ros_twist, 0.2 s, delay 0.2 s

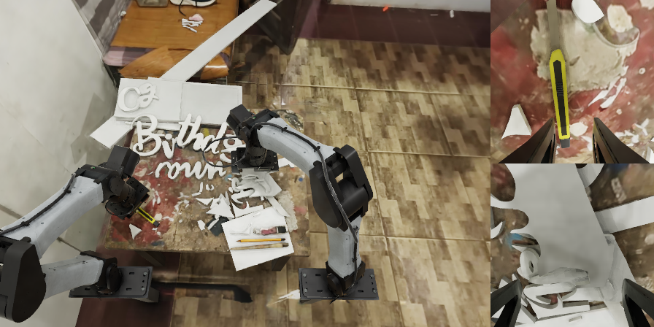R 312 -76 78, 4 3 -100, 8 -100 -3, 87. L 206 258 56, 14 -4 -99, 79 -60 14, 33. Camera -107 -44 883, 48 -1 -88, 1 -100 1

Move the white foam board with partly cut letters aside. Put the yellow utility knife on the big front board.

right_twist: {linear: {x: -0.001, y: 0.003, z: 0.001}, angular: {x: -0.01, y: -0.03, z: 0.02}}
right_gripper: {position: 0.088}
left_twist: {linear: {x: 0.002, y: 0.000, z: 0.007}, angular: {x: -0.01, y: -0.01, z: -0.01}}
left_gripper: {position: 0.033}
